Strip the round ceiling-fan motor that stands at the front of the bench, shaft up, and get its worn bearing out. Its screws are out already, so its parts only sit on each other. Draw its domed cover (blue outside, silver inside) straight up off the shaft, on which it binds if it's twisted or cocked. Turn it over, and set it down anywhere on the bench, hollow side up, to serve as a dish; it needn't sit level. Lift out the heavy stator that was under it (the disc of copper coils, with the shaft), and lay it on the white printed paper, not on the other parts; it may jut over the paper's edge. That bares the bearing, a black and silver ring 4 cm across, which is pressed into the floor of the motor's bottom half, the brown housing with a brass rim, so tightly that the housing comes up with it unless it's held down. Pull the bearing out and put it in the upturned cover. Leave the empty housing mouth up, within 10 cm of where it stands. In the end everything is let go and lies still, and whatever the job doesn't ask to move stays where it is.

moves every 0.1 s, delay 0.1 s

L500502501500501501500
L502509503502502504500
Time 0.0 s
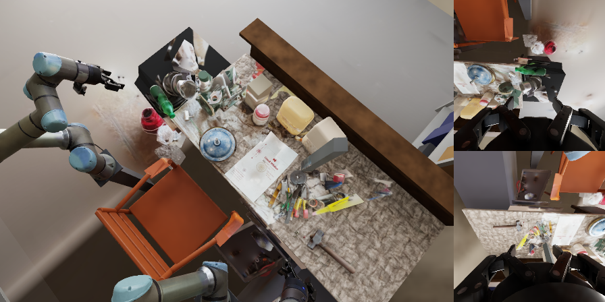C574 R564742210534588534429500570088 L379742403535587534429501570088

L503519507504505510500
L505530510506509516500
L506539513508513521500
L507546515510516526500
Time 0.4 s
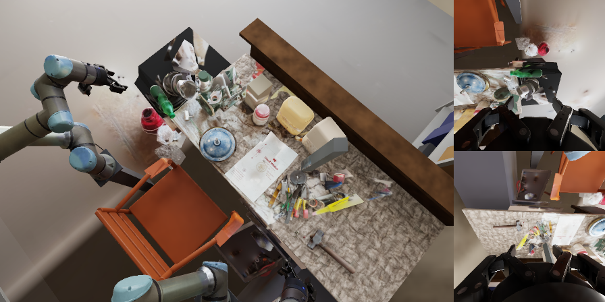C574 R564742210534588534429500570088 L380751406524590537437485576088

L508549516512519530500
L508551517514523535500
L509550516515527538500
L511547516516531543500
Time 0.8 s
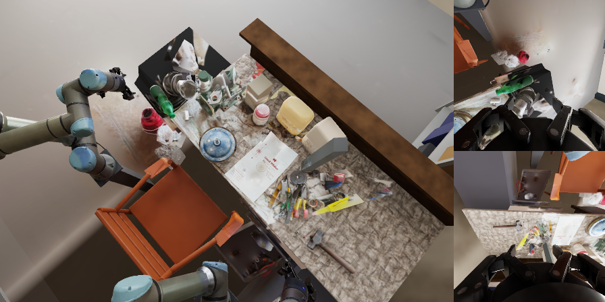C574 R564742210534588534429500570088 L383769412498587550473451583088

L515542515517534546500
L520537513518537549500
L526531510519539551500
L534524505521540553500
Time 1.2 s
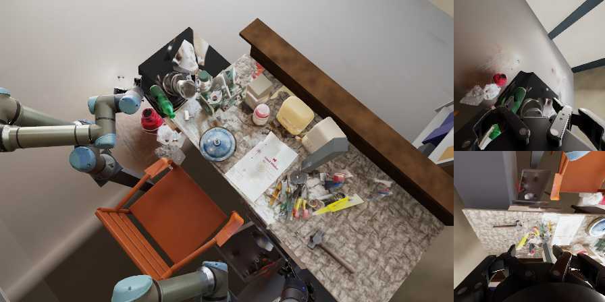C574 R564742210534588534429500570088 L390783417480565574544439566088

L543518499522541554500
L552515490524542555500
L559514480525542556500
L564514469528541555500
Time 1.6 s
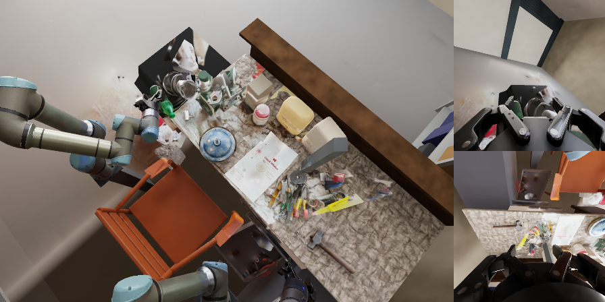C574 R564742210534588534429500570088 L407789414494527596597478512088

L567516458529540553500
L568519447531540551500
L564524436532539549500
L559529429533537545500
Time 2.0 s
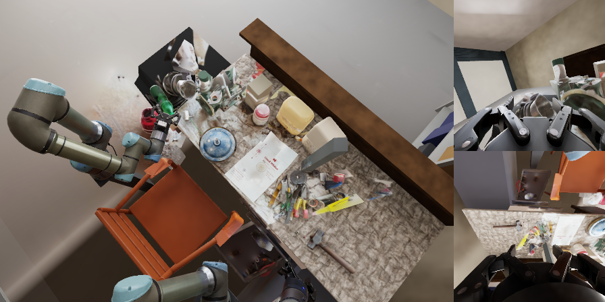C574 R564742210534588534429500570088 L431795396536498593583546469088

L550533424533535541500
L540536423533533536500
L530538424531531532500
L520539429529529528500
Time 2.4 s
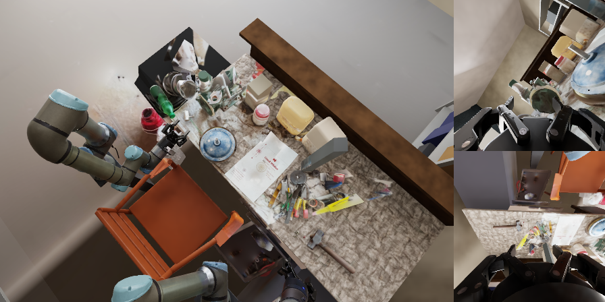C574 R564742210534588534429500570088 L446808369575490566536589472088

L513537436525525523500
L506533445522522519500
L502527455518518514500
L499520467513514510500
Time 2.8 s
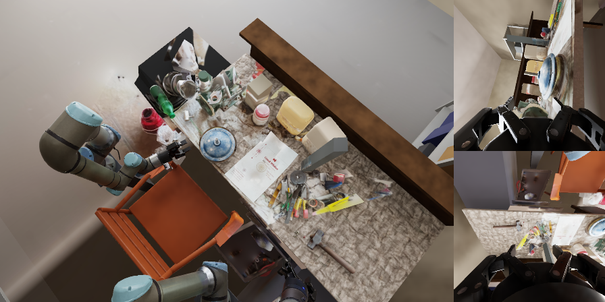C574 R564742210534588534429500570088 L450820347592496539507600494088

L499513481508508506500
L499506492504503503500
L500502498
hold
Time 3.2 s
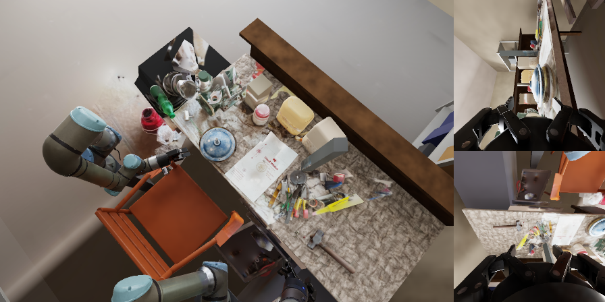C574 R564742210534588534429500570088 L449823343595498532501600501088

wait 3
R502500503
R507499511503499501500
R515498523506498503500
R522498537509497504500
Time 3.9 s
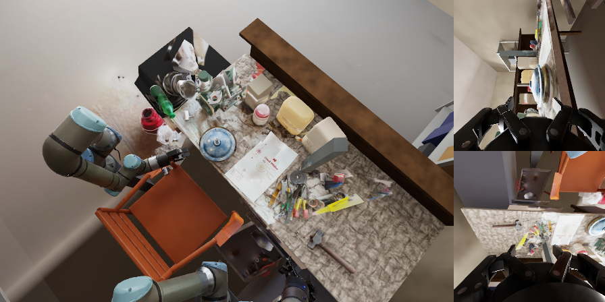C574 R566742213533587537428497569088 L449823343595499532501600501088

R527500552511496506500
R530502566514495508500
R531506579516494511500
R528511591517493513500
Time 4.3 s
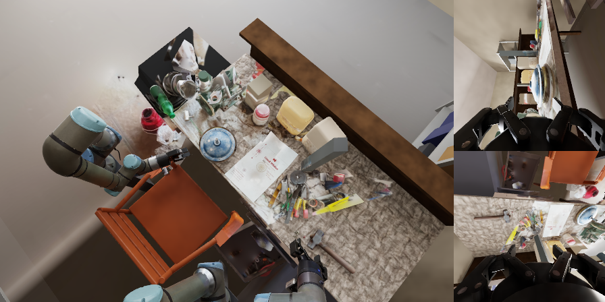C574 R577742235522582553425479563088 L449823343595499532501600501088

R522518602517492515500
R513526612516491518500
R501535619515490521500
R488543623514489523500
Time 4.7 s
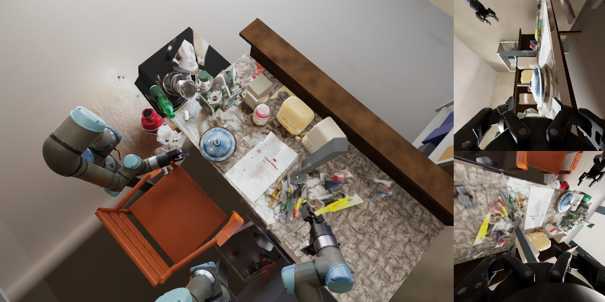C574 R583751274499571570427452548088 L449823343595499532501600501088

R474551623513489524500
R459558620511489525500
R445564613508488526500
R433569604506488526500
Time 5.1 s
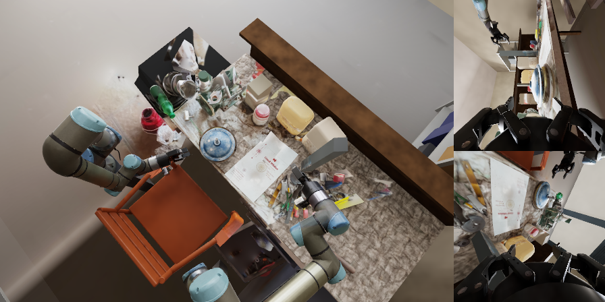C574 R571771318468555577441425529088 L449823343595499532501600501088

R425570592504487525500
R419571578502488524500
R417568564500488522500
R420563549499489520500
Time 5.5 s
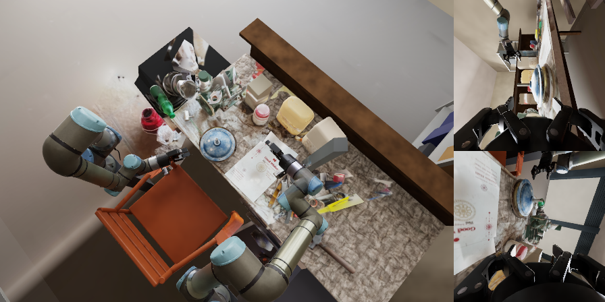C574 R543796348442538572463409518088 L449823343595499532501600501088

R427556536498490517500
R439546525498492514500
R453535516498494510500
R471522509499496506500
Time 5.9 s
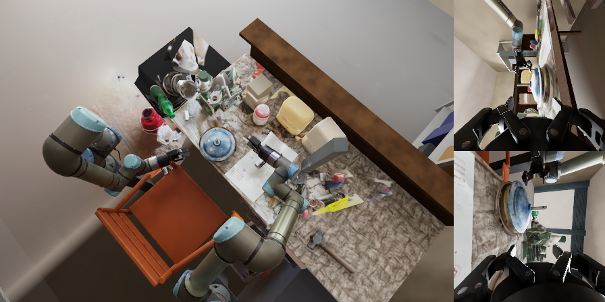C574 R520813359429527565478404517088 L449823343595499532501600501088

R487510504500498503500
R496503501
hold
hold
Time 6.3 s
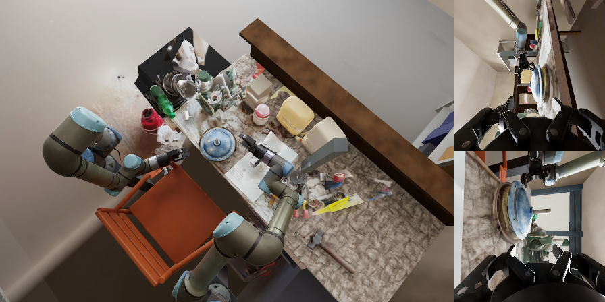C574 R516816360427526563480403517088 L449823343595499532501600501088

hold
R497505501 L503504501499500497460
R494509502 L507507501499500495460
R491512503 L510510502500500496460
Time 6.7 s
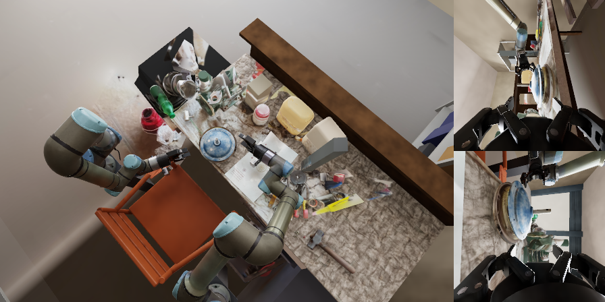C574 R516817360427525563480403516088 L450824343595496532504600500072

R491512504 L510509502500500499460
R489510504 L510509502500500500460
R489508505 L511508502500500500469
R487505505 L511508503500500500479
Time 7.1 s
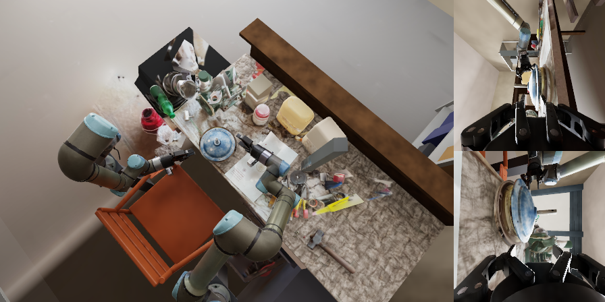C574 R512820362427525563481403516088 L454828343595495532505600500022

R488505506 L511507503500500500494
R491502504 L507505503
R494502503 L507503502
R495501502 L508502503
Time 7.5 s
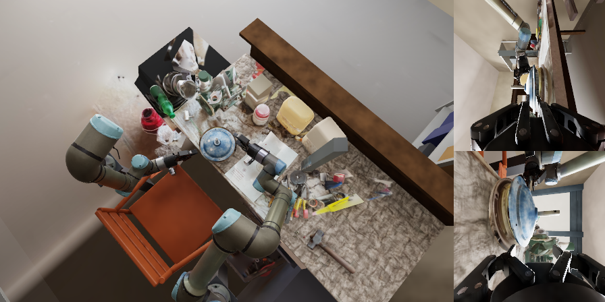C574 R509821363427525563481403516088 L457829344595495532505600500016

R495501502 L508503503
R496501502 L507503503
R497501502 L507502503
R498501502 L508502503
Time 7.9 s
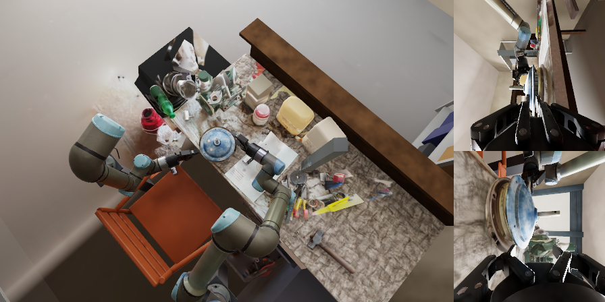C574 R507821364427525563481403516088 L460830344595495532505600501016

R499501501 L506501503
L505501502
L505500502
L505501502
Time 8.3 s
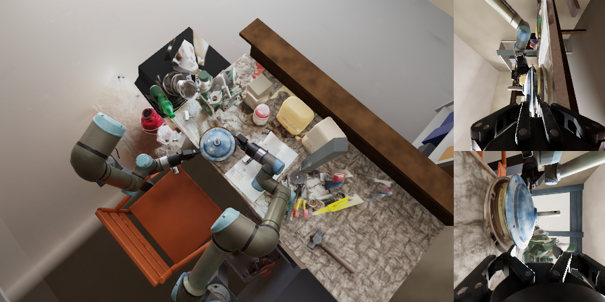C574 R507821364427525563481403516088 L462831345595495532505600501016

L504501502
L504501502
L504500502
L503500502
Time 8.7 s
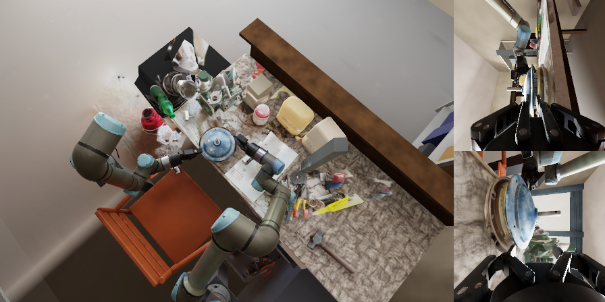C574 R507821364427526563481403517088 L464831346595495532505600501016

L503500502
L503500502
L503500502
L502500502
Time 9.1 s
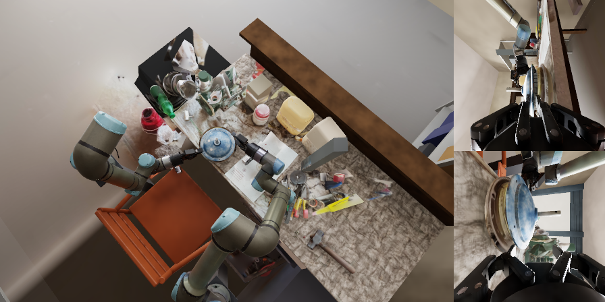C574 R507821364427526563481403517088 L465831346595495532505600501016

L502500502
hold
L502500501
L502500501
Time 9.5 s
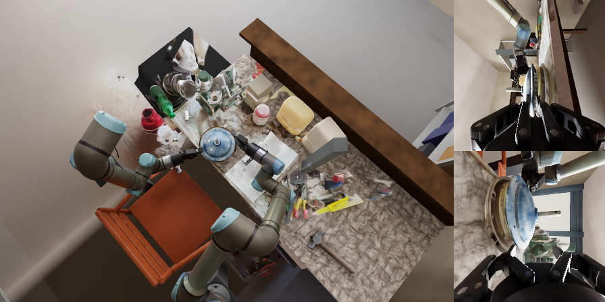C574 R507821364427526563481403517088 L466831346595495532505600501016

L503500501
R500499500 L501500501500500500484
R500498500 L501501501500500500484
R500498500 L500501501500500500484
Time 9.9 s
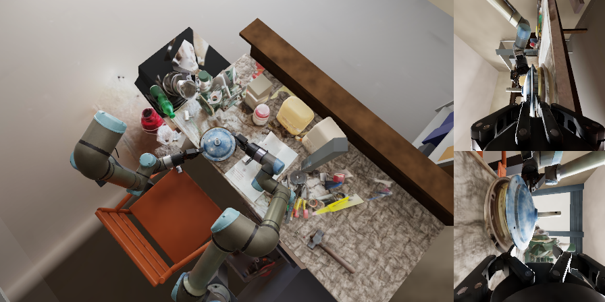C574 R507821364427526563481403517088 L466831346595495532505600500007

R500497500 L500501501500500500493
R500497500 L499500501500500500493
R500497500 L499500501500500500493
R500497500
R500497500
R500498500
hold
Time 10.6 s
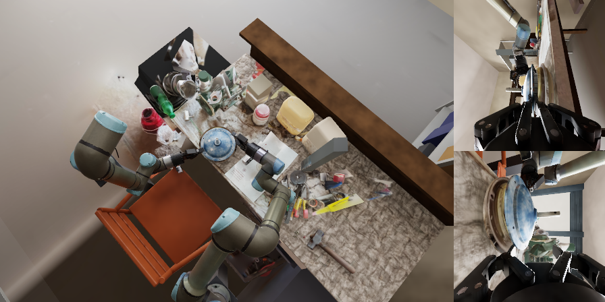C574 R507821364427526563481403517088 L466831346595495532505600500007

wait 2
R500498500 L500498501
R499496500 L500497501
R499492500 L500493501
R499490500 L500490500
R500483500 L500483500
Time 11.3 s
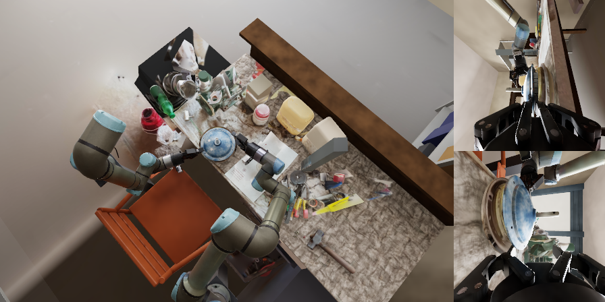C574 R507819364427526563481403517088 L466829347595495532505600501007

R500480500 L500480500
R499473500 L500472500
R499468500 L500468499
R499462500 L500462499
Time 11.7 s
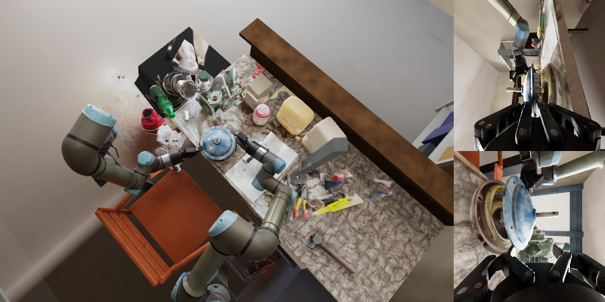C574 R506811364427526563481403517088 L466821347595495532505600501007

R499461500 L500461499
R499459500 L500459499
R499459500 L500459499
R500462500 L501459498
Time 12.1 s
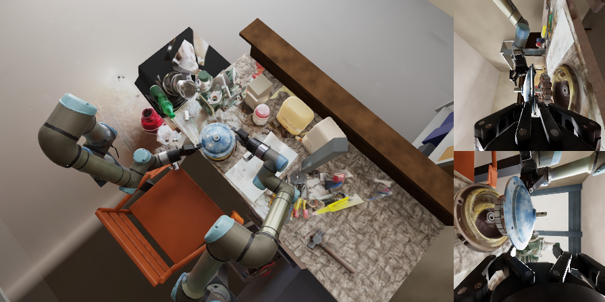C574 R506797364427526563481403517088 L466807347595495532505600501007

R500465500 L501460498500500501493
R500471500 L501461498
R500474500 L500462499500500502493
R500484500 L501472499
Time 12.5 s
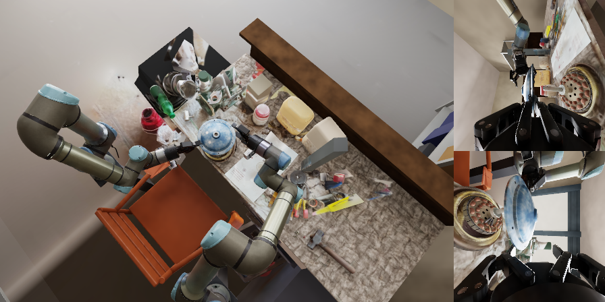C574 R506786364427526563481403517088 L466794347595497532503600501007

R500490500 L501482499
R500496500 L501491499
R500496500 L501492499
R500496500 L501492499
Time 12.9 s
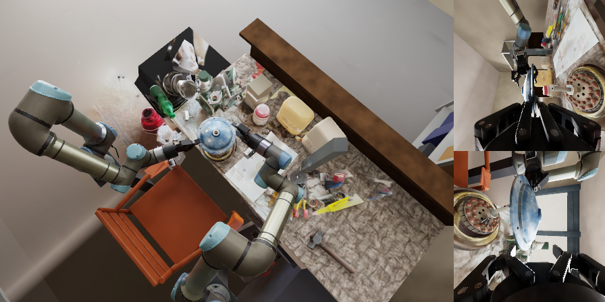C574 R506783364427526563481403517088 L466789346595498532502600501007

R500496500 L500493499
R500496501 L500493500
R500497501 L500494499
R500497501 L501494499
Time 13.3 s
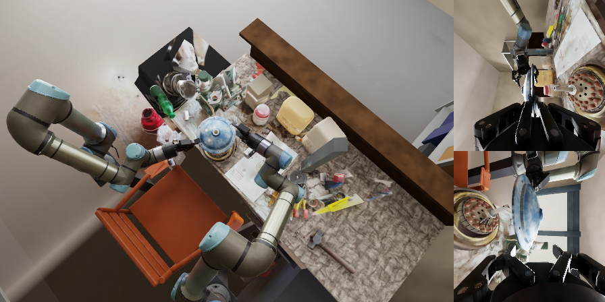C574 R506782364427526563480403517088 L466788346595498532502600501007

L501494499
R500498500 L501495499499500500493
R500498500 L501495500
R500498500 L501495500
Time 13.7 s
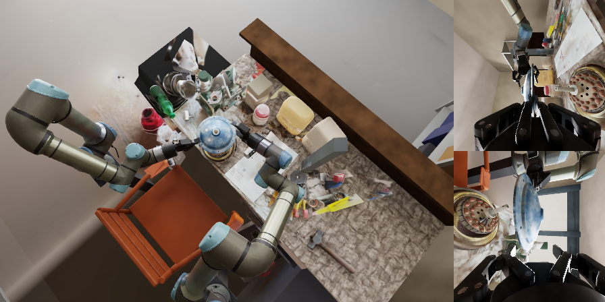C574 R506782364427526563481403517088 L466787346595498532502600501007

R500498500 L501495499
R500497500 L500495499
R501497500 L500495499
R501498500 L500495499
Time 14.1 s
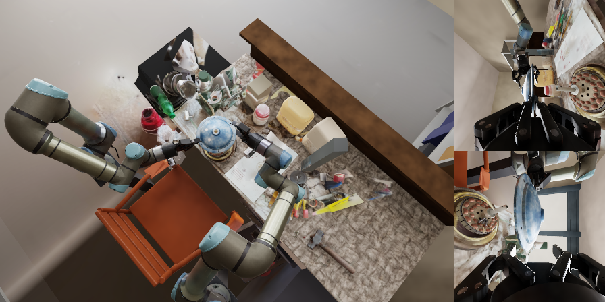C574 R506781364427526563481403517088 L466786347595498532502600501007

L501495499
R500498500 L501495499
R500498500 L501495499
L500496500
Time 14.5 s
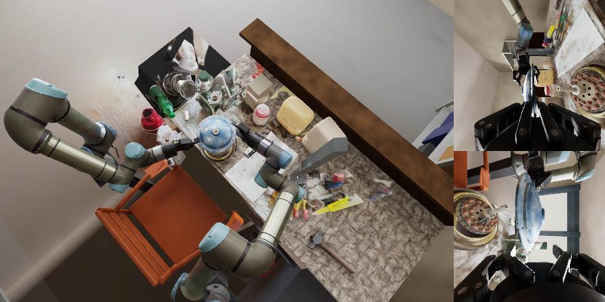C574 R506781364427526563481403517088 L466785346595498532502600501007

L500497500
L501497499
L501498499
L501498499
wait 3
L500496496
L500494492
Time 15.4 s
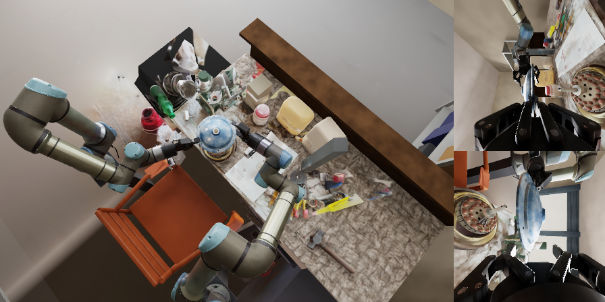C574 R506781364427526563481403517088 L466784346595498532502600500007

L499492488
L500492487
L500494489
L500494489499500501493
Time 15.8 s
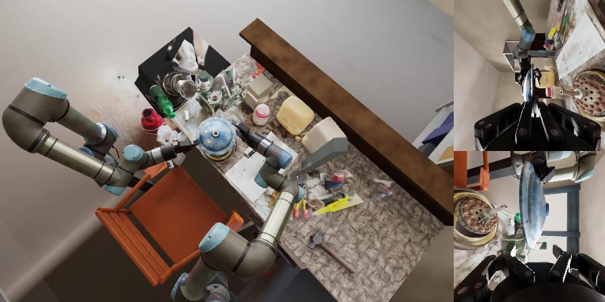C574 R506781364427526563481403517088 L466782342595498532502600500007

L500494488497500502493
L500493488497500502493
R501500501499500499500 L501495488495500502493
L501495487493501503493
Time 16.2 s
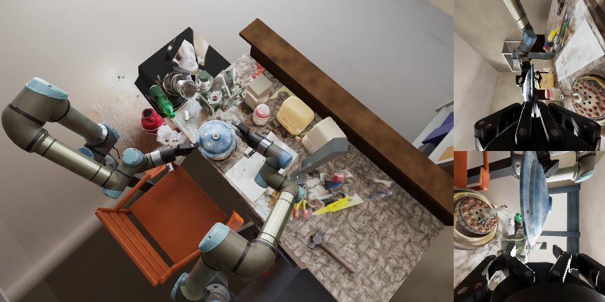C574 R506781364427526563481403517088 L466780338595501532500600497007

R500501502499499498500 L501495488493501503493
R499501502500498497500 L501495488492501504493
R499501503499498496500 L502496487490500504493
R499501502499498497500 L502495487489500504493
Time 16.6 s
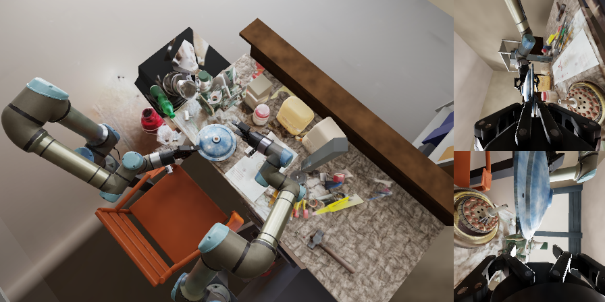C574 R506781365427529562477404517088 L466778333595509531495599486007

R497501502499498496500 L502498487488501505493
R496502502499497495500 L502498486486502507493
R496502502499497495500 L503498486487502506493
R496502502499497495500 L504499487487502507493
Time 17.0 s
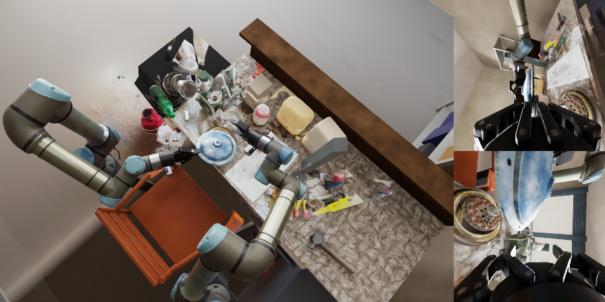C574 R505781365427533559472406518088 L467777328594521527487595470007

R495502501499497495500 L504500487486502507493
R495502501499497495500 L504500488487502507493
R496503500499496495500 L504500488487501507493
R496503499499496494500 L505501487486502508493
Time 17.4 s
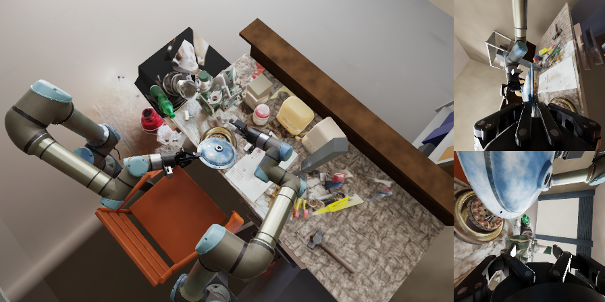C574 R504782366427538556466408518088 L468777324592533520478588457007

R496503499499497495500 L505501488487502507493
R495503499499497495500 L505502489487502508493
R495503499498497495500 L506503488486502510493
R496502499499497495500 L505502490488502508493
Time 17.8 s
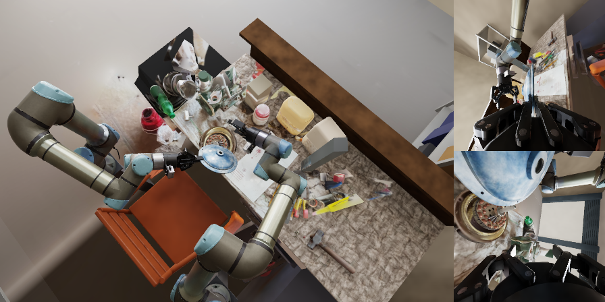C574 R503783366427544552459411518088 L470777319588546511468575442007

R496502499499497495500 L505504491488502509493
R495503499499496494500 L506504490487502510493
R495502499499497495500 L506503492488501509493
R496503498498497495500 L505504492489502509493
